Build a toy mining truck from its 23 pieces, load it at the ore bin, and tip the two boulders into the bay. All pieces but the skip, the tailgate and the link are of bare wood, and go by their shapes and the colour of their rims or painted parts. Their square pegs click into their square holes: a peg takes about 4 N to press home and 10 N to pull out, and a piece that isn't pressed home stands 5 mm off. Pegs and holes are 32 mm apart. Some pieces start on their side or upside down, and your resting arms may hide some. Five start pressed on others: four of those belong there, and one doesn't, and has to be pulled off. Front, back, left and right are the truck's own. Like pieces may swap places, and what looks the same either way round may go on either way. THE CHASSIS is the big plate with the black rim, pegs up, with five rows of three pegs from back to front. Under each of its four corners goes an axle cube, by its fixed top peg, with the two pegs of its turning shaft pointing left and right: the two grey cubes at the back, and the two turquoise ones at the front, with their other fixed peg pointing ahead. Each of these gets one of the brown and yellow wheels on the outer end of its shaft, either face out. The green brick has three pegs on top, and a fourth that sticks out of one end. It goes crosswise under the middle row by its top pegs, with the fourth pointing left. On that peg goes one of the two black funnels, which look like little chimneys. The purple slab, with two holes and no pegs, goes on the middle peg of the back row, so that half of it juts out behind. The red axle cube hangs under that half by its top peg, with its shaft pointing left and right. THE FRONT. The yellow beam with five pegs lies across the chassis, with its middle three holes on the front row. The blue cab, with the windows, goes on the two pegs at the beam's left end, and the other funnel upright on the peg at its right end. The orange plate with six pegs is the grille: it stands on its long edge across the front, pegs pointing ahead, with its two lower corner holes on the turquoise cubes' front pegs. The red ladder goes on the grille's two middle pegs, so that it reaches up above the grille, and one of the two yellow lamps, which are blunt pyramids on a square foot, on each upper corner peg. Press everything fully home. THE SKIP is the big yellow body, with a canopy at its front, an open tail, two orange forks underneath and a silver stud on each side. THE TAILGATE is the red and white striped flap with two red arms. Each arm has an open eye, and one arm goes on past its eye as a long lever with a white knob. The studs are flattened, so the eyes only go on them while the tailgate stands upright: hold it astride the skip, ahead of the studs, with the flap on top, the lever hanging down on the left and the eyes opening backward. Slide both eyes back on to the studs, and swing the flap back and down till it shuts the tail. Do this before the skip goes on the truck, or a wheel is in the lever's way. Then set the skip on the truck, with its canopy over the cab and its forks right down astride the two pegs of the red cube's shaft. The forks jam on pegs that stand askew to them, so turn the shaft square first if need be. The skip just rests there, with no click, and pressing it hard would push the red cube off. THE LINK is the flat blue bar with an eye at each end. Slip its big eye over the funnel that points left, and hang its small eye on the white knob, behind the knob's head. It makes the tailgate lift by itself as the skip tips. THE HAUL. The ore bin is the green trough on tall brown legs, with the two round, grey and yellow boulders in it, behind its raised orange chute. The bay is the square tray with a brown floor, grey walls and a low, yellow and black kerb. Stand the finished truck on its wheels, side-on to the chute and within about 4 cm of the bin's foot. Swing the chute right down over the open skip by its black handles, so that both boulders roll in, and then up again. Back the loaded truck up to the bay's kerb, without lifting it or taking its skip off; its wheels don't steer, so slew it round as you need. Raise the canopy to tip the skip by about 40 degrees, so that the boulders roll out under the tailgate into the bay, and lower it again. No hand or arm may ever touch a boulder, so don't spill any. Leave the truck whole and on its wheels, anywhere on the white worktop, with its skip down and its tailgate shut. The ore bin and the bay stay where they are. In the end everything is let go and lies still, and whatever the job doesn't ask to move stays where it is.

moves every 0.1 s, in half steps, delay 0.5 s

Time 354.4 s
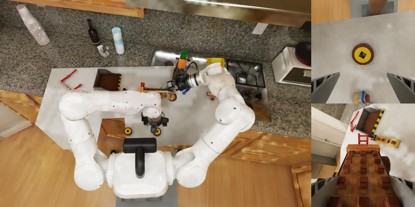C561 R513715392414550502547579540078e574646321 L504746350507600506400506506075e427645329

L504514493496498504500
L503512495
L503506499
hold
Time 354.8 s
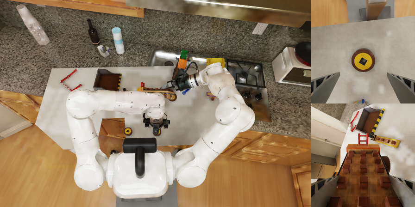C561 R513715392414550502547579540078e574646321 L505750348503600502400503505075e431646331

hold
hold
L501522498
L500536500
